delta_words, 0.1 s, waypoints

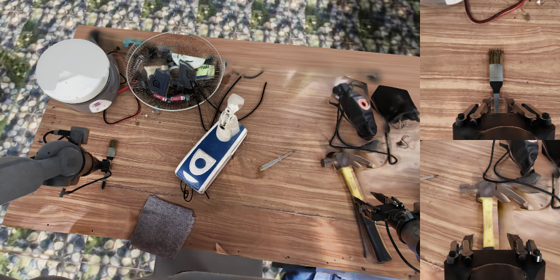R 466 875 176, -12 79 60, 98 -1 20, 58. L -338 915 284, 3 96 26, 100 -1 -10, 23. Camera 927, 0 93 38, 100 0 0

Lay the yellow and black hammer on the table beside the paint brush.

R down 2 near 2 tipleft 1 close 1 L left 4 down 3 near 1 tipaway 0 open 1
